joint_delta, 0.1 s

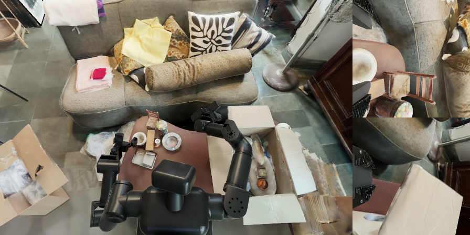R joints -93 -20 129 -78 -152 -48 -81, 603 -298 290, 34 -69 -63, -90 -44 0, 0. L joints 16 24 15 -123 20 50 -12, 461 349 215, 80 -11 -59, -16 -99 -3, 82. Camera -32 -10 1491, 45 2 -89, 3 -100 0

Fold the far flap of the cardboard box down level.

R549521501584488511529500
